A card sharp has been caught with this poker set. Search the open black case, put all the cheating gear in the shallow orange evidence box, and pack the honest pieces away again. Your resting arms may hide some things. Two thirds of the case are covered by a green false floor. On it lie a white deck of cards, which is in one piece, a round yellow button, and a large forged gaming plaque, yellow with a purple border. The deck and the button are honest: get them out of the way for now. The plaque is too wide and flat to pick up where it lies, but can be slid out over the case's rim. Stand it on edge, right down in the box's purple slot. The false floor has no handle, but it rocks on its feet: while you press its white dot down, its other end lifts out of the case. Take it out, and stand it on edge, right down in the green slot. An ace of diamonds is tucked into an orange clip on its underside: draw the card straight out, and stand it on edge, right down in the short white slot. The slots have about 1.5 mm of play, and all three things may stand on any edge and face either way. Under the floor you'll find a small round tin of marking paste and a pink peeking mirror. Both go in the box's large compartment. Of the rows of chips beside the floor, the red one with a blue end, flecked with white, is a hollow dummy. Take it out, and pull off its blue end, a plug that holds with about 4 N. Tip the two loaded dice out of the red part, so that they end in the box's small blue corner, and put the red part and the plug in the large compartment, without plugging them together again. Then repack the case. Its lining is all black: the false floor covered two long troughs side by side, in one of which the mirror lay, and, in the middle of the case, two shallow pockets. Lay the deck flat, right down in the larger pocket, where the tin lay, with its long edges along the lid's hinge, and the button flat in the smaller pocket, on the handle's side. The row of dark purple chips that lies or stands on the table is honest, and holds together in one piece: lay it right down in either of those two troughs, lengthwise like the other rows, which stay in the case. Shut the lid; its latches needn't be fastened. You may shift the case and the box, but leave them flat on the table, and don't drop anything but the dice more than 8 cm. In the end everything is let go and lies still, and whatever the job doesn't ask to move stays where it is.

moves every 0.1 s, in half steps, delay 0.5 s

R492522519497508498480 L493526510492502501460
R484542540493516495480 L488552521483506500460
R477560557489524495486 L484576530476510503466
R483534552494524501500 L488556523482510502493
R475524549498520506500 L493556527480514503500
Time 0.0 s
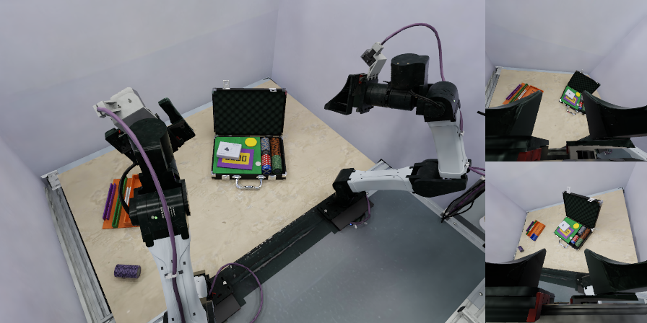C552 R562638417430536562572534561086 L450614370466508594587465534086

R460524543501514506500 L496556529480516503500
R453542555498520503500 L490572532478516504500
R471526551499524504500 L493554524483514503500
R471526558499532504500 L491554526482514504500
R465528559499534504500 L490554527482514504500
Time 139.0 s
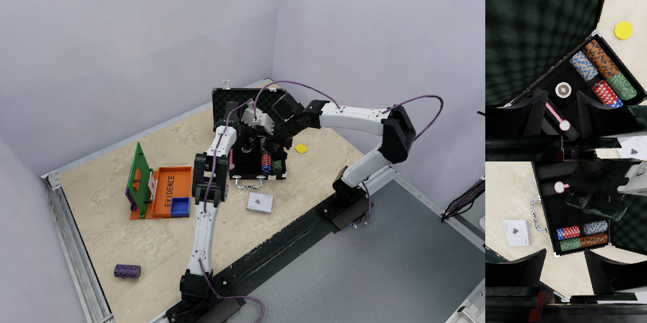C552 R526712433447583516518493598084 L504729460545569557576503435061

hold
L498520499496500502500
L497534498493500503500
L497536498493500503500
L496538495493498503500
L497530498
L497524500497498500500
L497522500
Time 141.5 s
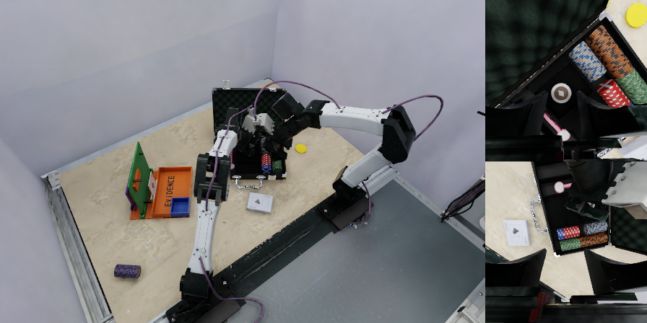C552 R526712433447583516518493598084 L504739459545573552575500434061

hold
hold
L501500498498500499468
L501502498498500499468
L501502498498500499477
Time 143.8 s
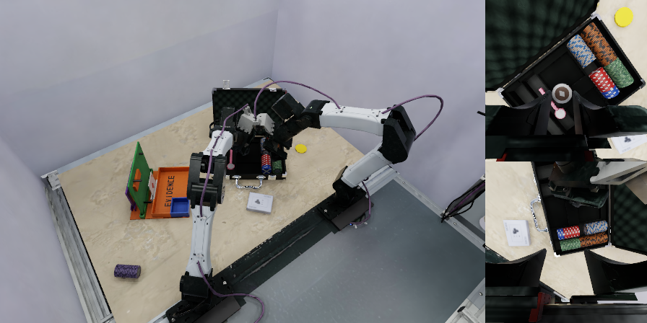C552 R526712433447583516518493598084 L497728450541570558580502440042

L417444458519474501490
L431444473517478500490
L427444475519476501490
L428450471519476501490
L417460451516472502490
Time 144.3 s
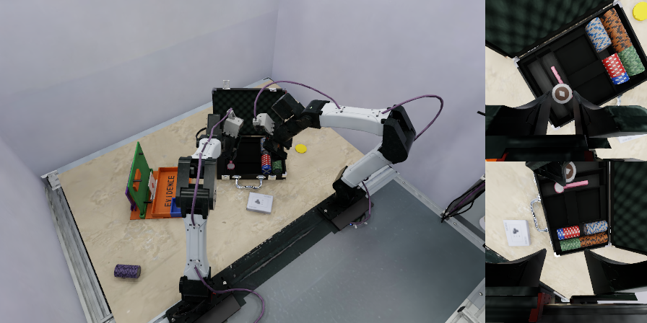C552 R526712433447583516518493598084 L484728441532570564588502453042

L432460464515478503490
L428456471518476503490
L427456468518476503490
L417466451515474503490
L407466444515470503490
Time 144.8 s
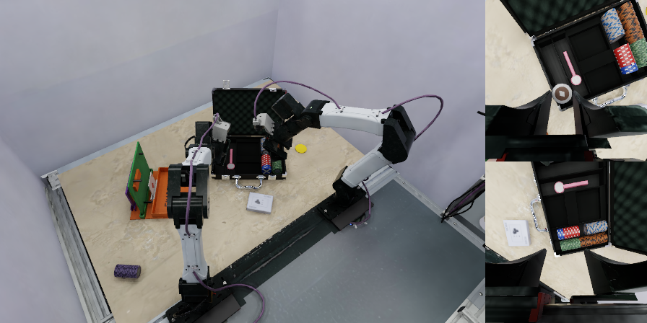C552 R526712433447583516518493598084 L473726433525569568593503463042

L405466447515470503490
L409468448517470504490
L412476447515470503490
L413482446515472503490
L413486446515472503490
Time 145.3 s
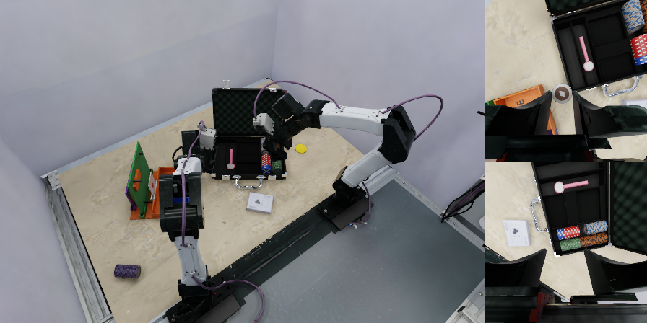C552 R526712433447583516518493598084 L460725425515568572597504477042

L422504452509474504490
L435520461506478502490
L456518476503486502490
L470526486500490500490
L482536494496494499490
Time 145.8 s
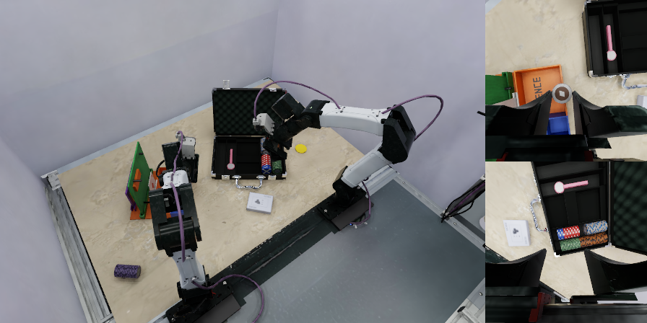C552 R526712433447583516518493598084 L445726414502566575600504494042

L489548495491496499490
L490546493491496499490
L488530496
L487510501502496501490
L486506502503496502490
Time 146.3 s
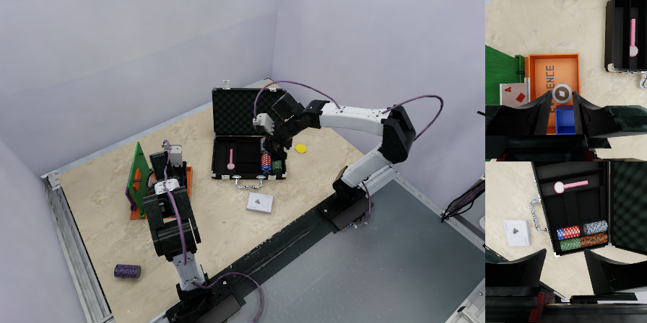C552 R526712433447583516518493598084 L437730410496567574600503502042

L486508502502496501490
L486512502499496502490
L486512502
L485510504499496502490
L484500508
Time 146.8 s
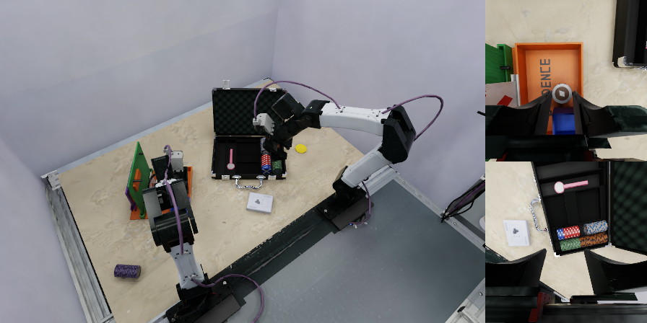C552 R526712433447583516518493598084 L438738409498571570600501502042

L484496508503496502490
L486496502
L487496501
L487496501
L487496501
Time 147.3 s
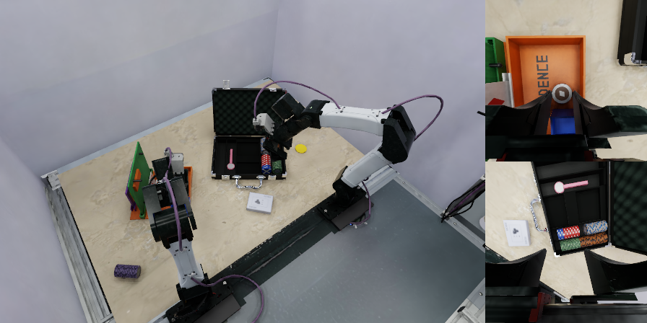C552 R526712433447583516518493598084 L438742409499574568600500502042

L487496501
L487496501
L493496500
hold
hold
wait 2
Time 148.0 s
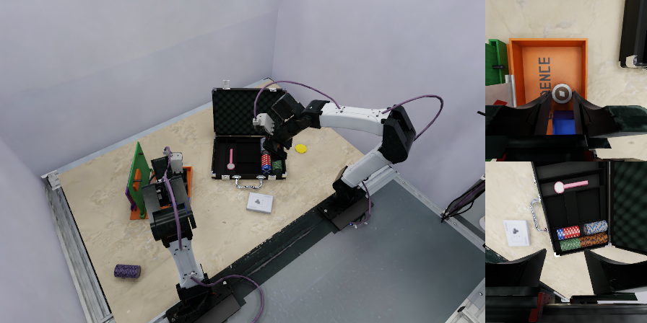C552 R526712433447583516518493598084 L436741409498573568600500503042

hold
L501500498500500500514
L501500498500500500511
L501500498500500500509
L502500497
L502502497
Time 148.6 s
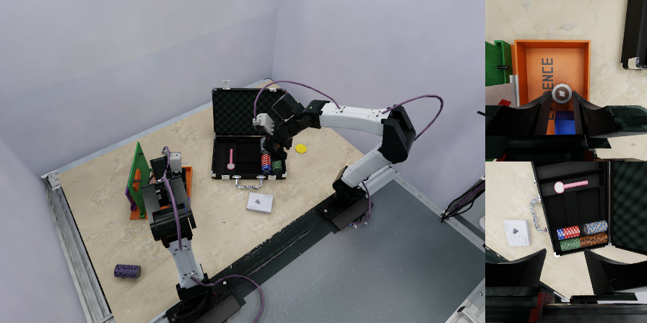C552 R526712433447583516518493598084 L436741409497573569600501504042

L502502497
L502502497
L502502497
L502476497506500502500
L502450497511500505500
L508404506521502508500
L514364518529504511500
L534364549518504506500
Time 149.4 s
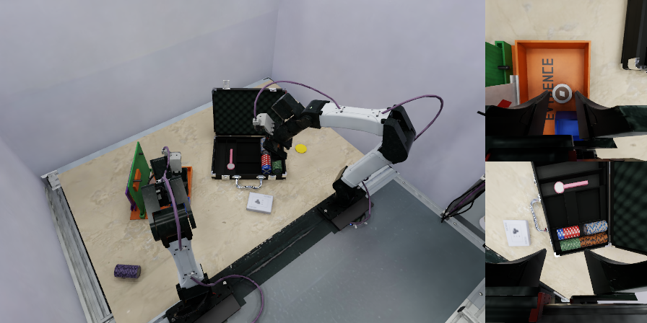C552 R526712433447583516518493598084 L436741409497573569600501504053

L555384571504504498500
L566420584490504493500
L563450574484502491500
L556484552475498490500
L537508527474496491500
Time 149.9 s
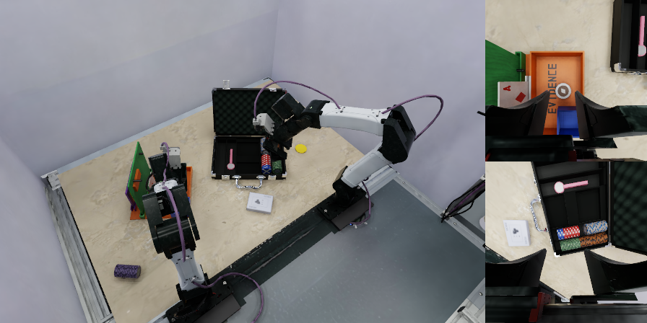C552 R526712433447583516518493598084 L436725411493563577600505504053

L545508530476496493500
L553506535479498495500
L567502550482498494500
L555504539485500497500
L556518532485498497500
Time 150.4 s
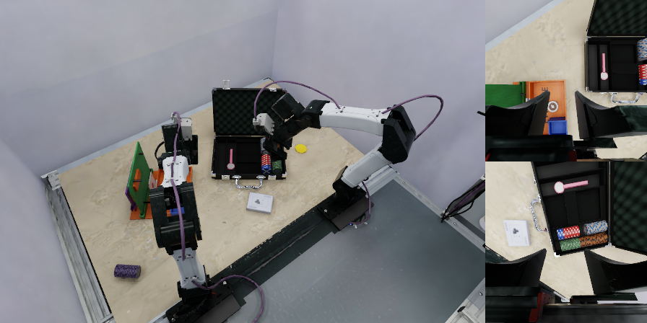C552 R526712433447583516518493598084 L449710427499564577600502500053

L554528531484498498500
L566532542484498498500
L556528535487500498500
L561534529488500499500
L559540525488498499500
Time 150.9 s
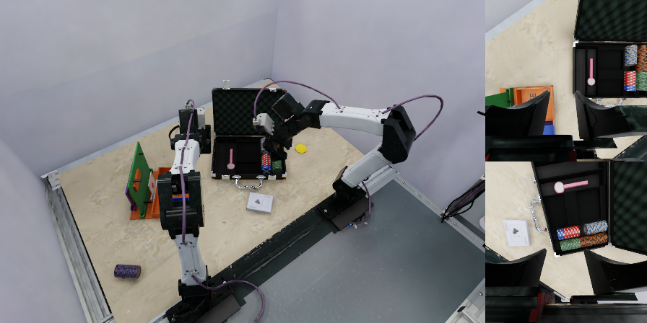C552 R526712433447583516518493598084 L460710435502569572600500498053

L561542531490498500500
L554538528492498501500
L549538520492498501500
L538532515493498503500
L532526518496496502500
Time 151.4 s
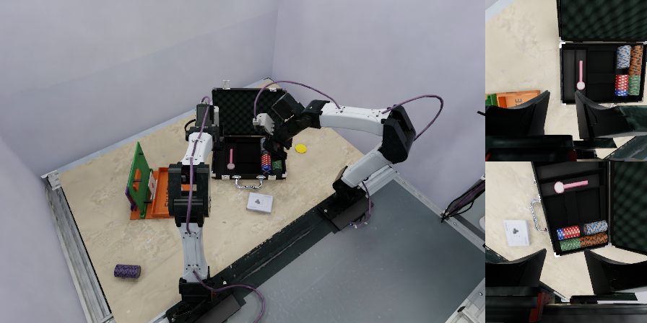C552 R526712433447583516518493598084 L470715441503574567600498498053

L530524516
L528522515496498502500
L523516516
L520512517
L518512513
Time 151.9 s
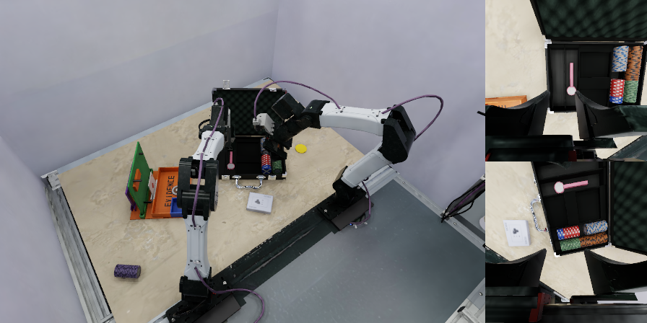C552 R526712433447583516518493598084 L480722444503576565600498498053

L518514513496500502500
L521516512
L516514512
L511512505
L507508505
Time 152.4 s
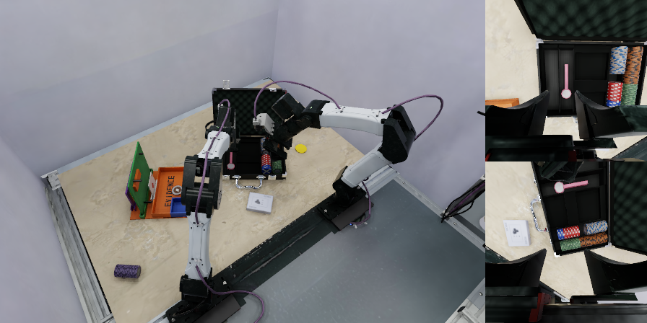C552 R526712433447583516518493598084 L484725446502577564600498498053

L504506505
L504506505
L505506503
L504506498
L502504497
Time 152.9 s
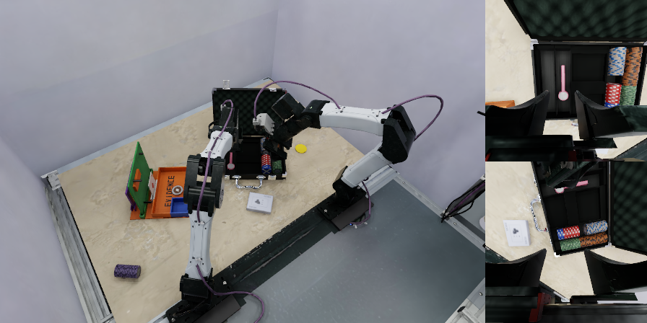C552 R526712433447583516518493598084 L486726447503577563600498498053

hold
hold
hold
hold
L498518503497500500466
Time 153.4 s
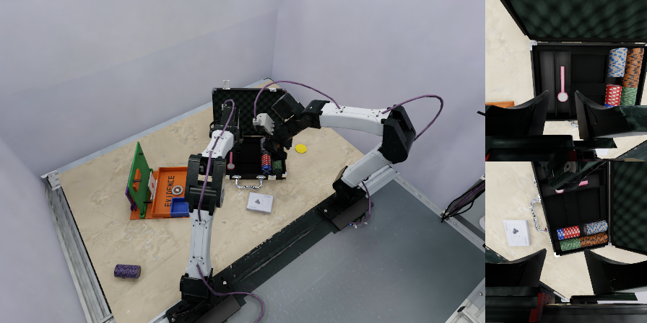C552 R526712433447583516518493598084 L487727447502578562600499498053

L499538504494500501466
L499550504492500501476
L499556502490500500500
L499536502
L498524503497500500500
L499514504498500499500
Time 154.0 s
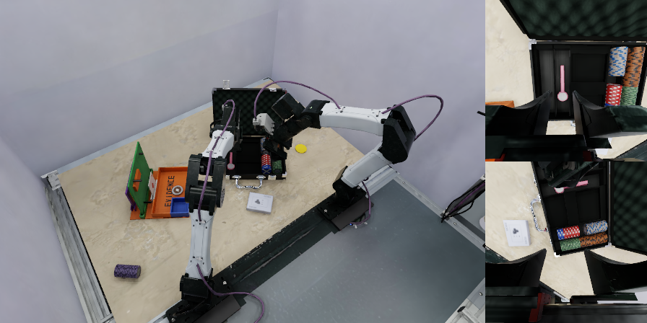C552 R526712433447583516518493598084 L487728447502579562600499498020

L499516504
L499514504
L499518502497500500500
L499518504
L499520504
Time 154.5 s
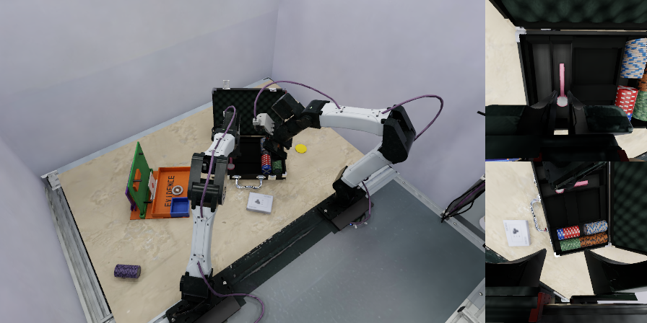C552 R526712433447583516518493598084 L487737447501582557600500498019

L499520502497500500500
L499514502
L498508503
L499504504
L499500504
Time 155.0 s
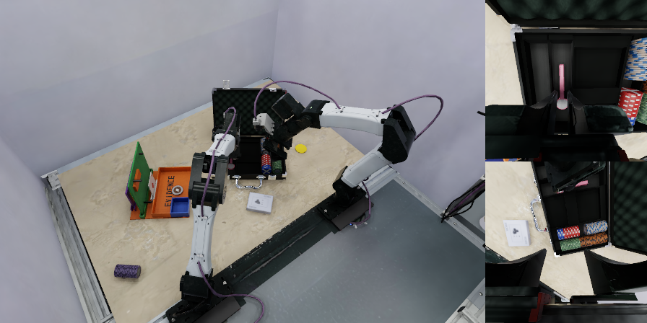C552 R526712433447583516518493598084 L487740447501583556600500498019

hold
hold
hold
L499502502500500500481
L499502502500500500481
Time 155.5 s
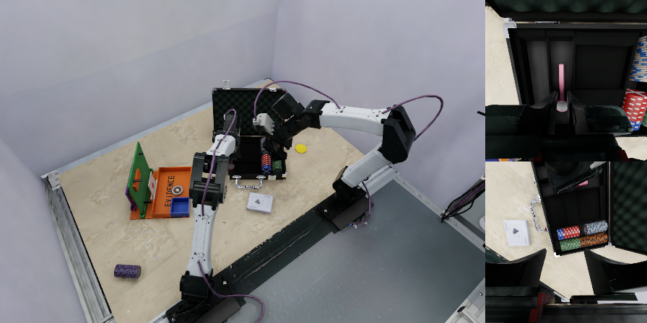C552 R526712433447583516518493598084 L487742447501583555600501498019

L499500502500500500489
L499500502500500500492
L499500502500500500492
L500500500500500500492
hold
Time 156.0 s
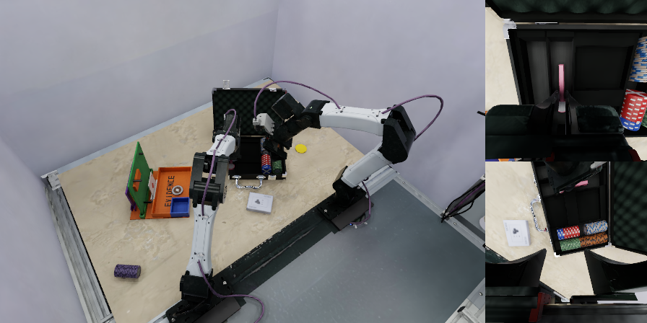C552 R526712433447583516518493598084 L487742447501584555600501498009

hold
L498476499504500498492
L498454499508500499492
L498424496514500498492
L499396494520500497492
L497368493522500496492
L498376499522500496492
L478402479520500500492
L454438455512498504492
L434462434507498507492
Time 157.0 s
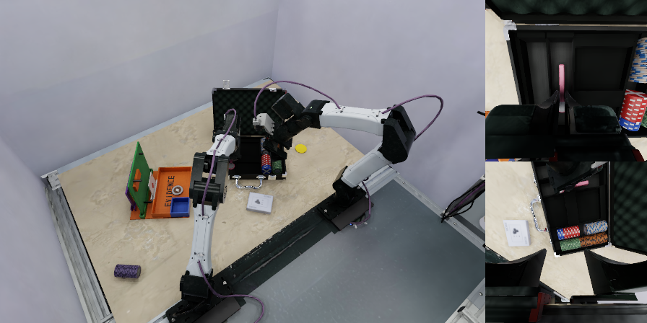C552 R526712433447583516518493598084 L487741447501583555600501498009

L440460453509498509492
R495512504500496493500 L439452459513498509492
R490524507500492486500 L441448458516500512492
R485534511500488480500 L434454441515502513492
R485524511502488484500 L446454455515502510492
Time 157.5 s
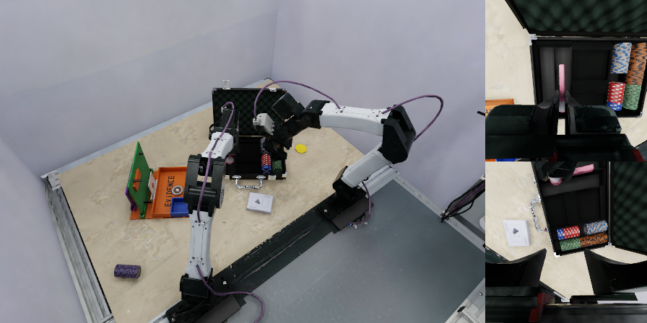C552 R526712433447583516518493598084 L483729442500580560600500499009

R484516513505486486500 L440454460516502512492
R484514513505486486500 L439458459515502513492
R481522516503484482500 L433468442512502514492
R486518512502486484500 L445470453509502511492
R491518509502488484500 L441468458511502513492
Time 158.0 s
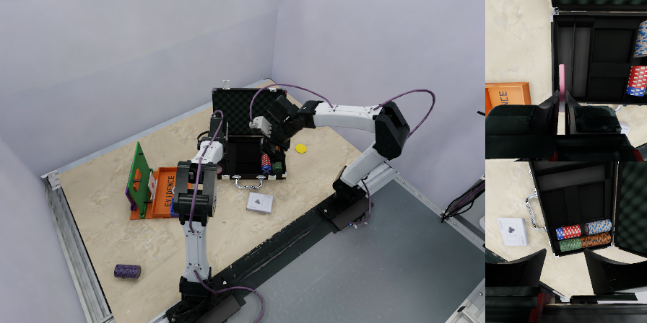C552 R525717434454588513516494599084 L472727431495579561600505501009

R494514505503488485500 L439470459512502514492
R491516506502486484500 L430478443510502514492
R495514504500488486500 L442478454509502511492
R498510503499490487500 L442474461511504513492
R502506501501492488500 L441476465511506513492
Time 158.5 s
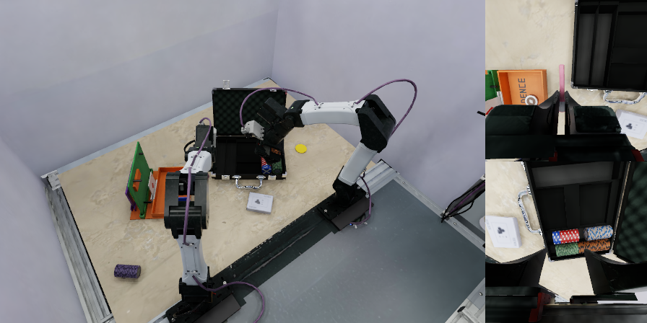C552 R522722436460591511509492599084 L461725423490577563599511503009

R499504502500492490500 L429484452510506514492
R500504500500492490500 L442484461508504513492
R502502497499494492500 L442484464508506513492
R503498495499494494500 L444486468508508513492
R503496495499496494500 L434492458507508515492
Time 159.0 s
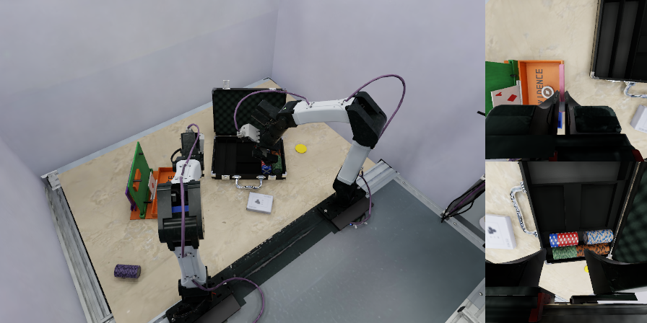C552 R521725438465593510505491599084 L449724415484575564598518505009

R503496495499496494500 L445490463506506512492
R503496495499496494500 L446500466504506512492
R501498496 L453510474504508512492
R502500497 L460514474503508510492
R504502498 L474530481497508505492
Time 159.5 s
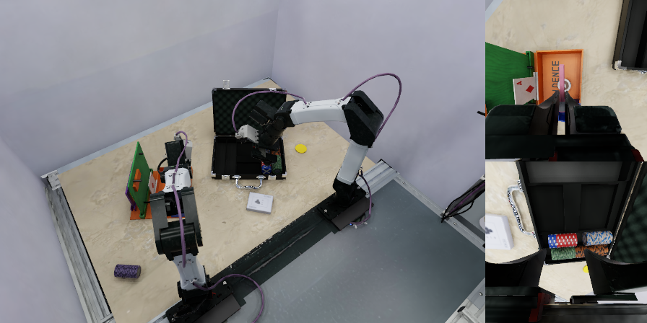C552 R520726438467594510503490599084 L435725407477574563597524506009

L490538493493508500492
L504546501492510497492
L507550500489508495492
L508536503493508495492
L505516506500506497492
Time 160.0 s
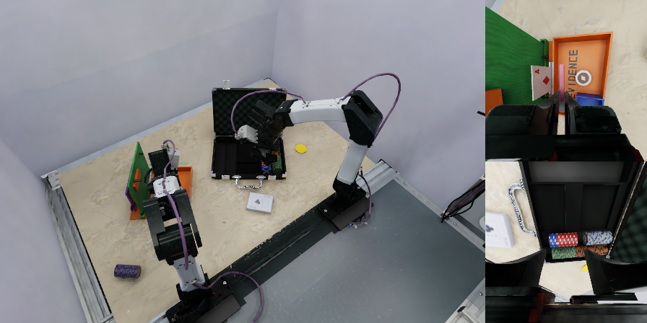C552 R521726438469594509501491600084 L424728401472574561595530507009

L503508510501506498492
L504506512503506500492
L504510512501506498492
L504512512
L502510511501506498492
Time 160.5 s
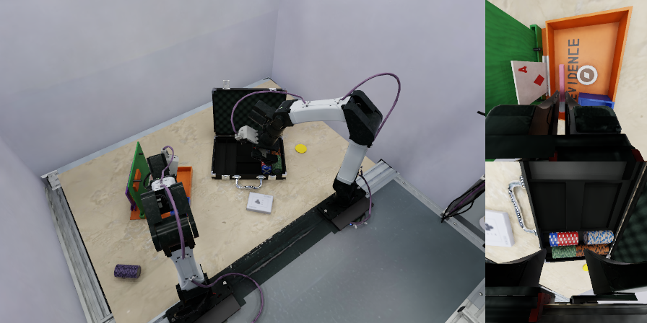C552 R521726438469595509501491600084 L424737399475579555596528503009

L502504514
L502498514503506500492
L502494514504506501492
L504492512506506499492
L503494510504506501492
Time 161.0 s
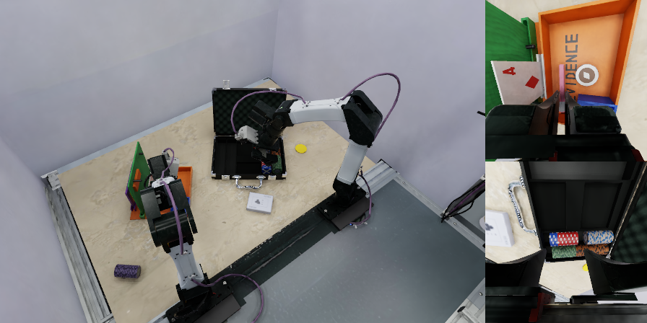C552 R521726438469595509501491600084 L424740399476581553596527503009

L503494510503504500492
L504494508
L503494507
L500496503
hold
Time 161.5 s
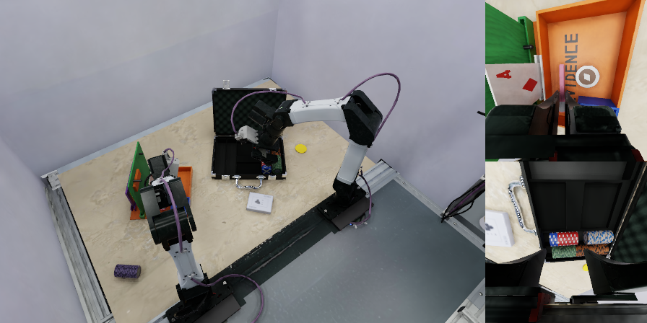C552 R521726438469595509501491600084 L424741400476581553596527502009

hold
hold
hold
R497522500496500495500
R497542500493500490500
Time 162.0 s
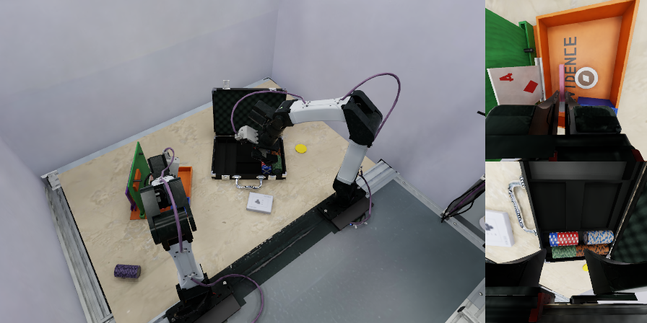C552 R521726438469595509501491600084 L424740401477581554596526501009

R497546500492500487500
R500550500492500487500
R500538500494500488500
R499530502494500491500
R500522500496500492500
R502522497496500492500
R502520497496500492500
R504522498496500492500
